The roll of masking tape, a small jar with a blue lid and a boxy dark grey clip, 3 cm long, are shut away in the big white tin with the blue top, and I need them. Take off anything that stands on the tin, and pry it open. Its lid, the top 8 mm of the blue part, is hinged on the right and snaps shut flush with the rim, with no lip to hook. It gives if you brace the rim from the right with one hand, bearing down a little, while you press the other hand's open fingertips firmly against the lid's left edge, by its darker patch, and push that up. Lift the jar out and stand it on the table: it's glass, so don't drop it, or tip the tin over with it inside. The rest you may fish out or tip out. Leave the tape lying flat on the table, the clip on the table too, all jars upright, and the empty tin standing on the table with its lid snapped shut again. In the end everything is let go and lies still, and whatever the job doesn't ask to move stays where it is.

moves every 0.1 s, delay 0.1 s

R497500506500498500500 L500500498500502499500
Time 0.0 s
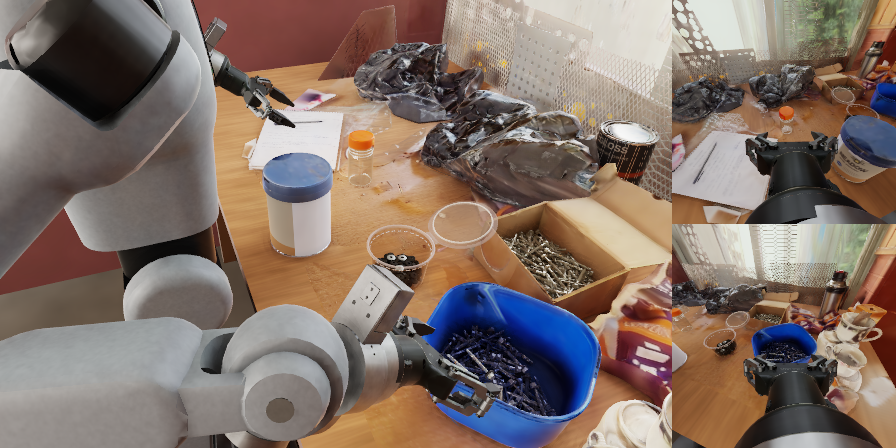C537 R538623345567557548558499419102e399583300 L479620505582556507508501400102e339574453

R494501511501495500500 L499500496499504499500
R487501524501490500500e504485481 L498502493498508499500e493484519
R483503531502486500500e507483476 L498502490499512497500e493481524
R476503542502482500500 L495505488498515497500
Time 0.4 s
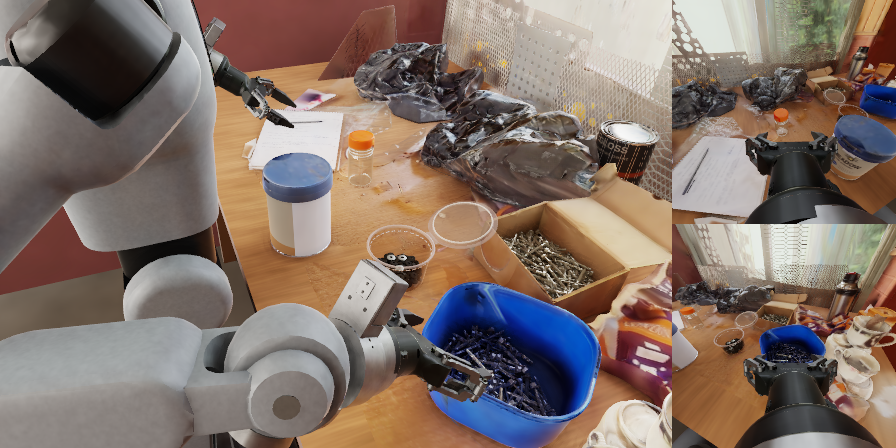C537 R534623354560556557569500427102e401580295 L480620501585553496495500400102e338570458

R474504546502480500500 L495505486497517497500
R472504549503479500500 L495504487498517497500
R473504548503479500500 L495504487497517497500
R474504548503479500500 L495504487497517496500
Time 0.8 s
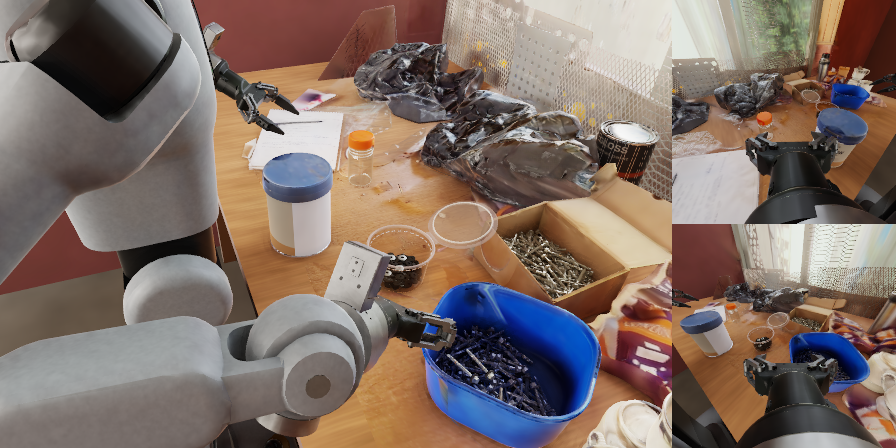C537 R523624373541553574587503450102e409579287 L478620493583547471469496405102e339567469

R474502549503479499500 L496505487497517496500
R474503549503479499500 L496505485497517496500
R473503549503479499500 L497504485497517496500
R474503548502479499500 L497504485497517496500
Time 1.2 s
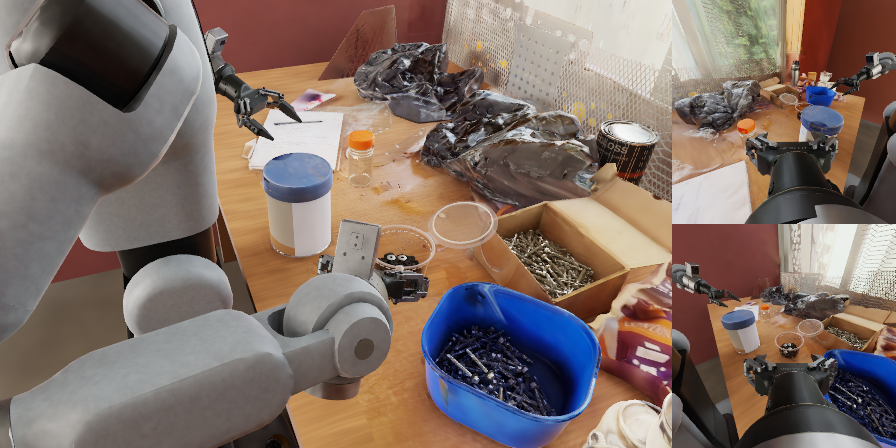C537 R513625391520550584597503475102e423583282 L477621486577541451448496415102e342568479

R473502548503479500500e555519496 L497504486497517496500
R474502548503479500500 L497504486497517496500
R474503548503479499500 L497504485497518496500
R475503548503479499500 L497503485497518496500e524490542
